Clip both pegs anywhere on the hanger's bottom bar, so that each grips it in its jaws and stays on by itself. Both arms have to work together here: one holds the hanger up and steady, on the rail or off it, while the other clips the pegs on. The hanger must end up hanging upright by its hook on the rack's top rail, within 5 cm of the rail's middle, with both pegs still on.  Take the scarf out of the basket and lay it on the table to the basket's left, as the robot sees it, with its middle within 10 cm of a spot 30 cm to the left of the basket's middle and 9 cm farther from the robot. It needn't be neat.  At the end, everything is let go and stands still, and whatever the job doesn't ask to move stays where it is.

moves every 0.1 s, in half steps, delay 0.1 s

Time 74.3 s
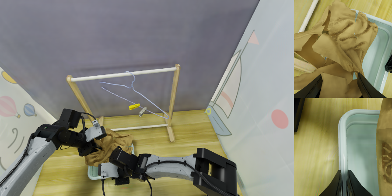C551 R452692289434575498487492599009 L437666319547586519548494412041

R513524497498500491500
R513524497498500491500
R513524497498500491500
R513524497498500491500
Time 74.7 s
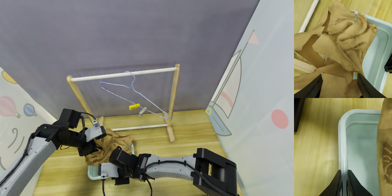C551 R452692289434575498487492599009 L437665319547586519548494412041

R513524497498500491500
R513524497498500491500
R513524497498500491500 L499466498503498497490
R513524497498500491500 L498432493505496495490
R513524497498500491500 L498406493510496492490
R513524497498500491500 L498396489513494491490
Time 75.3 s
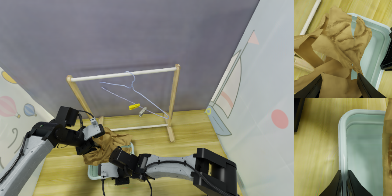C551 R452692289434575498487492599009 L437659319548586520549493413041

R513524497498500491500 L490400483513490491490
R513524497498500491500 L478408478511486488490
R513524497498500491500 L459428472509478490490
R513524497498500491500 L448442467509472490490
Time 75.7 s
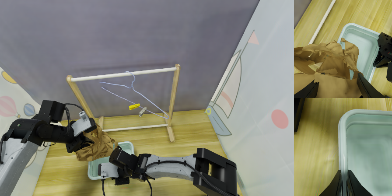C551 R452692289434575498487492599009 L433644317549583528554497416041

R513524497498500491500 L456458469506478491490
R513524497498500491500 L452470470506476491490
R513524497498500491500 L443478472506472491490
R513524497498500491500 L445484472506474493490
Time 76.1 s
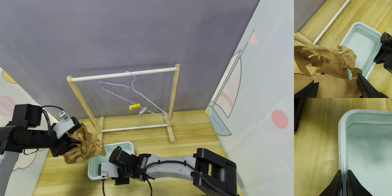C551 R452692289434575498487492599009 L422638313545580538568497426041

R513524497498500491500 L445490472505472495490
R513524497498500491500 L440498477503466495490
R513524497498500491500 L435506480503460497490
R513524497498500491500 L438514483501460496490
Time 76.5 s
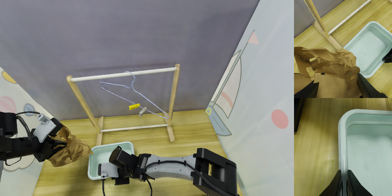C551 R452692289434575498487492599009 L409635310536578551582499443040

R513524497498500491500 L441522488497458495490
R513524497498500491500 L441526496498454493490
R513524497498500491500 L444534501496452493490
R513524497498500491500 L446542501493448494490
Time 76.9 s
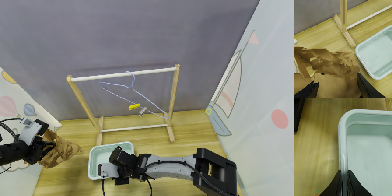C551 R452692289434575498487492599009 L398636309523577560593500464040

R513524497498500491500 L453554507491446494490
R513524497498500491500 L454562512489442493490
R513524497498500491500 L464570514487442493490
R513524497498500491500 L476570515487448493490
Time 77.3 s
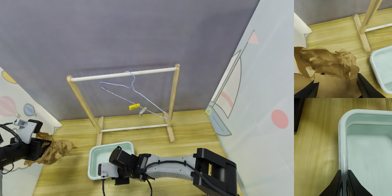C551 R452692289434575498487492599009 L389641313508576564599499488040

R513524497498500491500 L483564510489454495490
R513524497498500491500 L487546501491466496490
R513524497498500491500 L488538499492470498490
R513524497498500491500 L491536502494474501490
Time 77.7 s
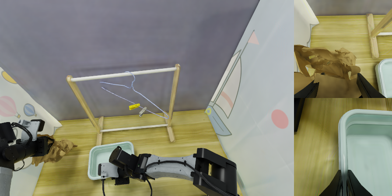C551 R452692289434575498487492599009 L386648316498578562600497507040

R513524497498500491500 L493540502494476501490
R513524497498500491500 L492540500492478500490
R513524497498500491500 L492538498492478500490
R513524497498500491500 L492536500494480501490
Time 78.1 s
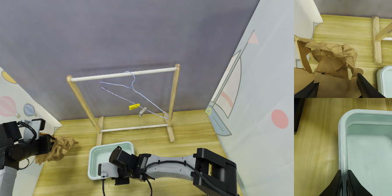C551 R452692289434575498487492599009 L386651318493578562599496516040

R513524497498500491500 L494540501492482500490
R513524497498500491500 L494540501492482500490
R513524497498500491500 L497534497492486500490
R513524497498500491500 L497530495492490500490
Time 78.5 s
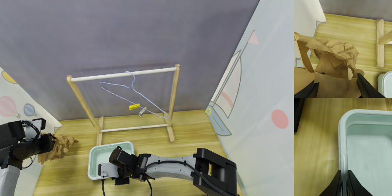C551 R452692289434575498487492599009 L385653319489578561597496522040

R513524497498500491500 L498526493493494502490
R513524497498500491500 L499526494493496502490
R513524497498500491500 L499526494493496502490
R513524497498500491500 L499524494493496502490
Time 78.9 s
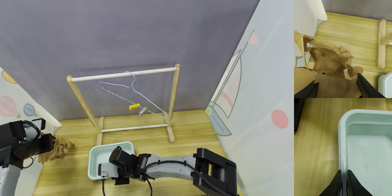C551 R452692289434575498487492599009 L385654319488579560597496524040

R513524497498500491500 L499518494496496501490
R513524497498500491500 L499510496
R513524497498500491500 L499504498
R513524497498500491500
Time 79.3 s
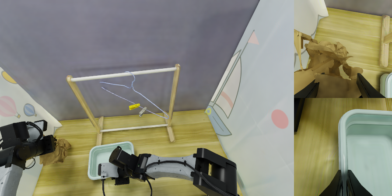C551 R452692289434575498487492599009 L384656318487580558597497526040

R513524497498500491500
R513524497498500491500
R513524497498500491500
R513524497498500491500 L505518489
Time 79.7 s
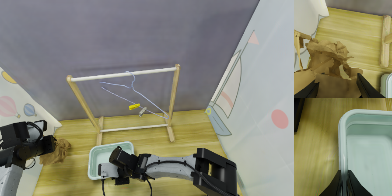C551 R452692289434575498487492599009 L384656318486580558596497526040

R513524497498500491500 L508534477
R513524497498500491500 L507548469
R513524497498500491500 L507546471498502500490
R513524497498500491500 L505546479496502499490
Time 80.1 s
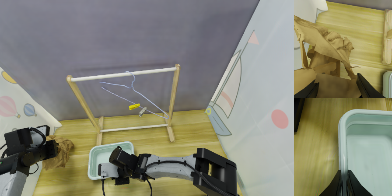C551 R452692289434575498487492599009 L386663315486580558596497526040

R513524497498500491500 L502544482
R513524497498500491500 L500530490
R513524497498500491500 L498526491496502499490
R513524497498500491500 L497524495496502499490
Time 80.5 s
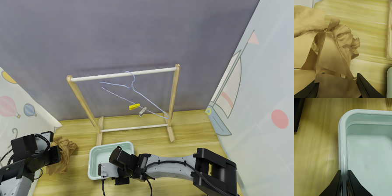C551 R452692289434575498487492599009 L387670312487582556596497526040

R513524497498500491500 L498528493494502499490
R513524497498500491500 L498522493
R513524497498500491500 L495518495496500499467
R513524497498500491500 L495516497496500499492
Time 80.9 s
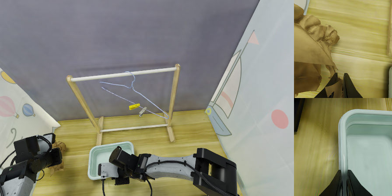C551 R452692289434575498487492599009 L387673312488582555597497526009

R513524497498500491500 L495520495496500499492
R513524497498500491500 L495522495494500499492
R513524497498500491500 L495524495494500499492
R513524497498500491500 L495520495
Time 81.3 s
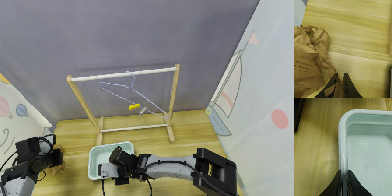C551 R452692289434575498487492599009 L387675311488583555597497526009

R513524497498500491500 L495514495
R513524497498500491500 L495508497
R513524497498500491500 L494504499
R513524497498500491500 L494504499
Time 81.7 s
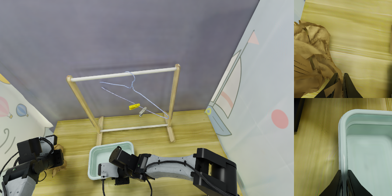C551 R452692289434575498487492599009 L387677311488584554597497526009

R513524497498500491500 L496504499
R513524497498500491500
R513524497498500491500
R513524497498500491500
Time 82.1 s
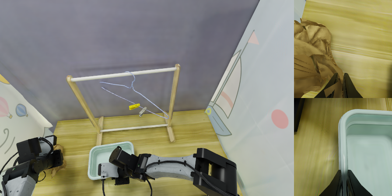C551 R452692289434575498487492599009 L386678311488584553597497526009

R513524497498500491500
R513524497498500491500
R513524497498500491500
R513524497498500491500
R513524497498500491500
R513524497498500491500 L517492508
R513524497498500491500 L533484518
R513524497498500491500 L545480525
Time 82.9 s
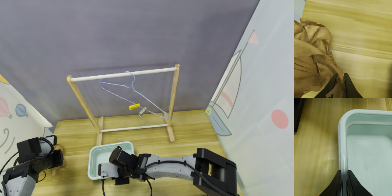C551 R452692289434575498487492599009 L388678311488584552597498525009

R513524497498500491500 L546472530
R513524497498500491500 L542472533504492499492
R513524497498500491500 L539478534504490499492
R513524497498500491500 L533486533504490499492
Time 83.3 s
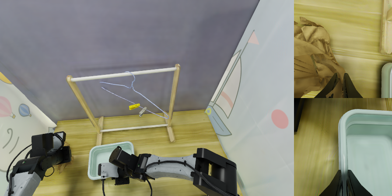C551 R452692289434575498487492599009 L396677315490585551598498522009

R513524497498500491500 L529488534506490499492
R513524497498500491500 L523486532506492499492
R513524497498500491500 L515482524506492499492
R513524497498500491500 L513482522506494499492
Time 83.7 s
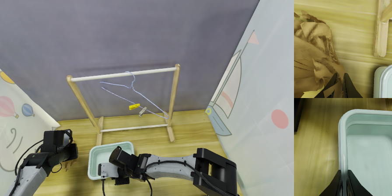C551 R452692289434575498487492599009 L400679318489586550597499524009

R513524497498500491500 L515482524508496500492
R513524497498500491500 L517482525508496500492
R513524497498500491500 L517484523506496499492
R513524497498500491500 L517484523506496499492
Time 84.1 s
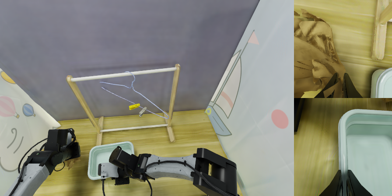C551 R452692289434575498487492599009 L402680320488586550597499525009

R513524497498500491500 L517484525506498499492
R513524497498500491500 L513480522508498500492
R513524497498500491500 L508480516508498500492
R513524497498500491500 L507478514506498499492
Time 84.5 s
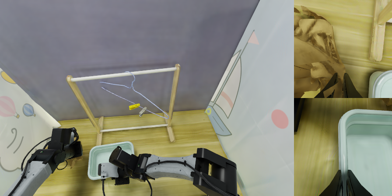C551 R452692289434575498487492599009 L403681321488586550597499525009

R513524497498500491500 L507478512506498499492
R513524497498500491500 L507478512506498499492
R513524497498500491500 L507478512506498499492
R513524497498500491500 L504482509
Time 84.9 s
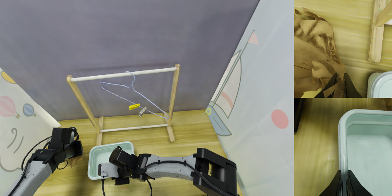C551 R452692289434575498487492599009 L404680322488585551597499526009

R513524497498500491500 L501490504
R513524497498500491500 L500496502
R513524497498500491500
R513524497498500491500
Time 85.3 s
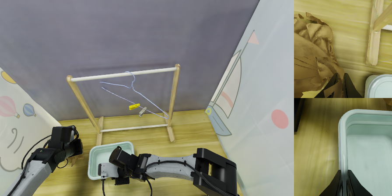C551 R452692289434575498487492599009 L404678323487584553596498527009

R513524497498500491500
R513524497498500491500
R513524497498500491500
R513524497498500491529 L500500500500502500540
R513524497498500491529 L500500500500502500540
R513522497498500491515 L500500498500500500537
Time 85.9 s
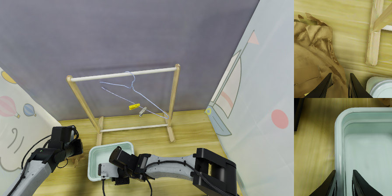C551 R453693289434575497487492599029 L404678323487584553596498527035

R510514500499502494500 L500502498500500500513
R509512504 L500502498500500500506
R509510506
R509510506 L500502498
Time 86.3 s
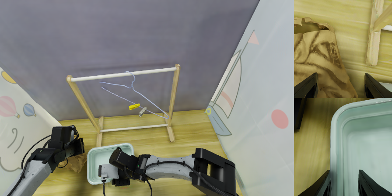C551 R453694288435576496486494599037 L404678323487584553596498527059

R508510508 L500502498
R508490508 L505482487
R506470510 L508462475
R503446513506502501500 L508440473
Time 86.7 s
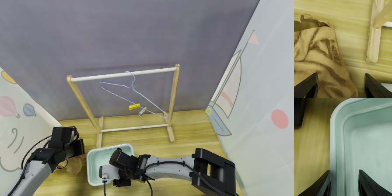C551 R456696287439579494486496599037 L405678321488586550597499526059

R488412518509502513500 L507428479508498500500
R479374518508498525500 L505426481506498499500
R479344509507496532500 L503426480506496499500
R467350502506492536500 L502446492506496499500
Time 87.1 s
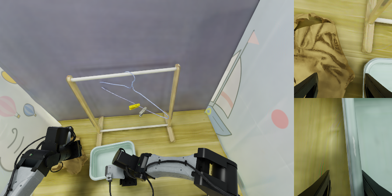C551 R465698288452588498490497599037 L406668316488586550597499524059

R450364502507492541500 L500470500506496499500
R460362503505492538500 L499460496
R479350501504492536500 L501436488
R470350503503492538500 L500440498
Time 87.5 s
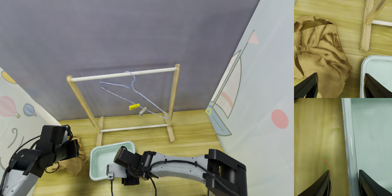C551 R468692288452588498490497599037 L407660313488585551597499525059

R452360505504492542500 L499468506
R449384500503490538500 L498484500
R454398495502490535500 L499480498
R454396495502490535500 L500472500
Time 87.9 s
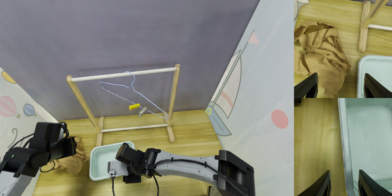C551 R469687289451587499490495599037 L407654313488584552597498525059

R451396497502492535500 L500476500
R458406496502492533500 L500480500
R472436495501494523500 L500482500
R489474495500496510500 L500482502
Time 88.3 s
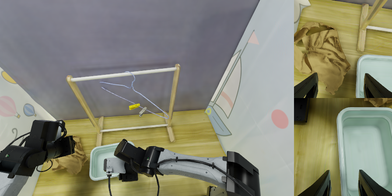C551 R464677289440580499488493599037 L407649312488584553597498525059

R497496497 L498484501
L498486501
L498492501
hold
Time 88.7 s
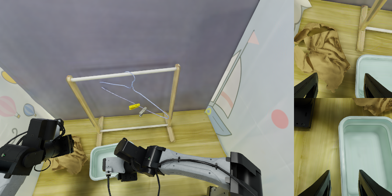C551 R463675289438578497487493599037 L407647312488584553597498525059

hold
hold
hold
hold
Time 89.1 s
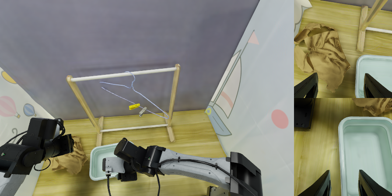C551 R463675289437578497487493599037 L407646312488584553597498525059

hold
hold
hold
hold
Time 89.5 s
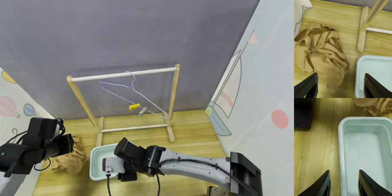C551 R463675289437578497487493599037 L407646313487584553597498526059

hold
hold
hold
hold
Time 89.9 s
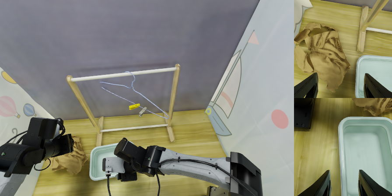C551 R463675289437578497487493599037 L407646313487584553597498526059

hold
hold
hold
hold
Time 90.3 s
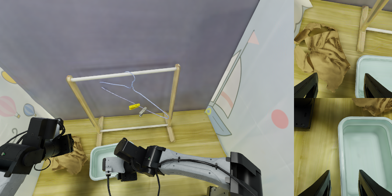C551 R463675289437578498487493599037 L407646313487584553597498526059

done
